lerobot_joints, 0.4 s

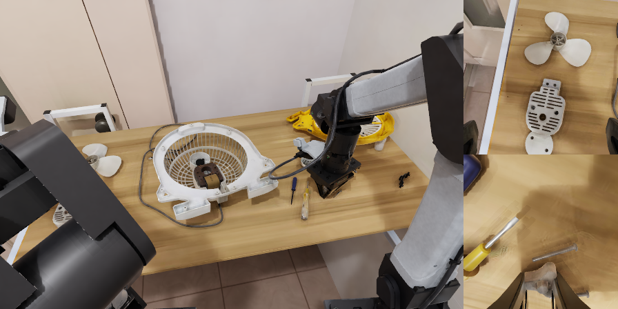R joints 8 98 56 -48 0 -23, 276 -184 13, -1 0 -100, 50 -86 0, 21. L joints 53 65 59 -49 24 30, 227 411 198, 63 17 -75, 27 -96 1, 97. Camera -140 38 538, 73 0 -68, -4 -100 -4
{"right_j1.pos": 7.9, "right_j2.pos": 98.4, "right_j3.pos": 56.3, "right_j4.pos": -48.5, "right_j5.pos": 0.3, "right_j6.pos": -22.6, "right_grip.pos": 22, "left_j1.pos": 53.3, "left_j2.pos": 65.3, "left_j3.pos": 59.0, "left_j4.pos": -49.3, "left_j5.pos": 23.9, "left_j6.pos": 30.2, "left_grip.pos": 99}

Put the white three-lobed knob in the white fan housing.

{"right_j1.pos": 10.6, "right_j2.pos": 91.8, "right_j3.pos": 71.0, "right_j4.pos": -65.9, "right_j5.pos": 0.1, "right_j6.pos": -15.6, "right_grip.pos": 16, "left_j1.pos": 53.3, "left_j2.pos": 65.3, "left_j3.pos": 59.0, "left_j4.pos": -49.3, "left_j5.pos": 23.9, "left_j6.pos": 30.2, "left_grip.pos": 100}
